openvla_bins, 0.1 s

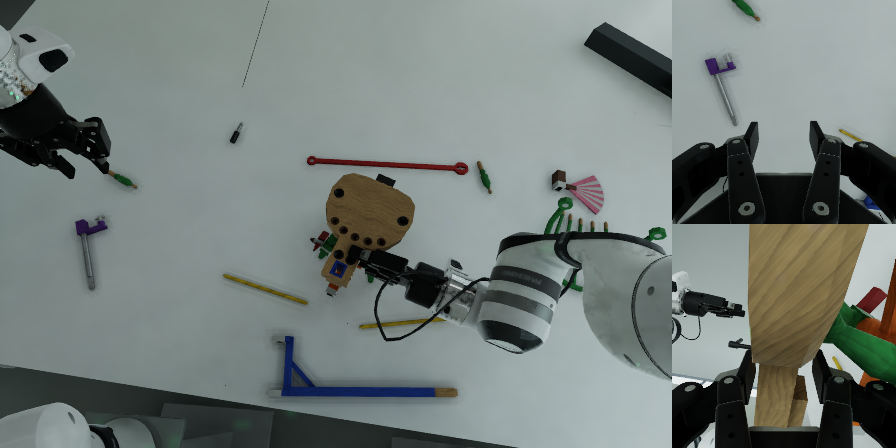R 34 58 682, -91 -38 14, 1 32 95, 48. L -406 -90 592, 0 46 89, 99 -15 8, 51. Camera 756, 1 -45 -89

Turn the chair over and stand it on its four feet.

137 130 126 126 132 127 143 123 126 138 128 123 119 129
